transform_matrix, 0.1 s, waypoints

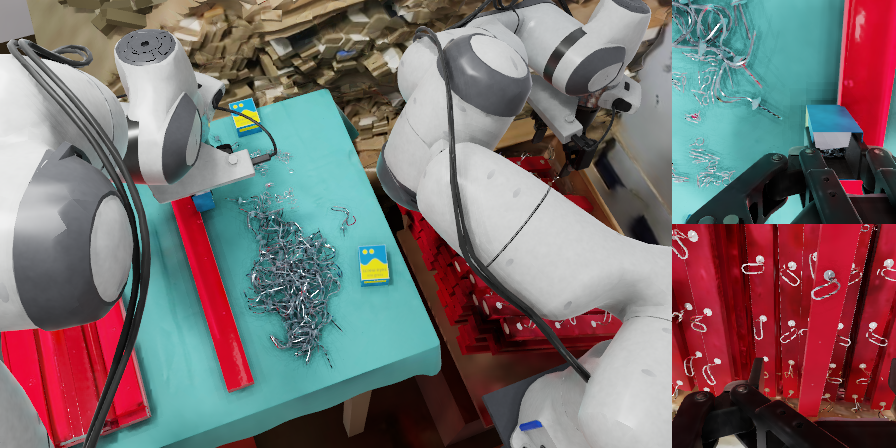R 449 -554 -92, -14 17 -98, 99 5 -14, 88. L 529 84 48, 1 -1 -100, 1 100 -1, 25. Camera -55 69 987, 43 -16 -89, -35 -94 0
right matrix: -0.030 0.989 -0.144 0.449 0.984 0.054 0.169 -0.554 0.175 -0.137 -0.975 -0.092; gripper: 0.088
left matrix: -1.000 0.007 0.010 0.529 0.007 1.000 -0.006 0.084 -0.010 -0.006 -1.000 0.048; gripper: 0.025

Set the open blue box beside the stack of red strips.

right matrix: -0.032 0.988 -0.149 0.449 0.985 0.057 0.163 -0.554 0.170 -0.141 -0.975 -0.092
left matrix: -1.000 0.007 -0.007 0.522 0.007 1.000 0.000 0.085 0.007 0.000 -1.000 0.071; gripper: 0.000
